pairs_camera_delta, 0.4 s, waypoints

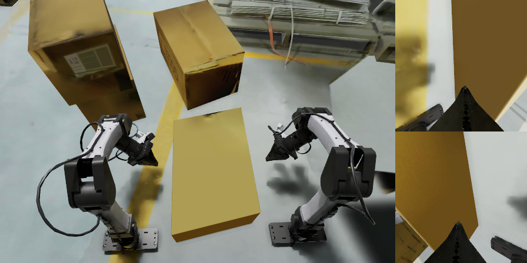R 275 104 882, -61 57 54, 79 49 37, 0. L -164 123 881, 63 55 54, 77 -40 -50, 0. Camera 940, -2 -55 -83

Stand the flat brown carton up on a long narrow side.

R: position x=-27 y=+12 z=-1 rotation rx=-10.5 ry=-6.2 rz=+12.0 grip=+1 | L: position x=+29 y=+9 z=+0 rotation rx=-8.2 ry=+8.4 rz=-11.5
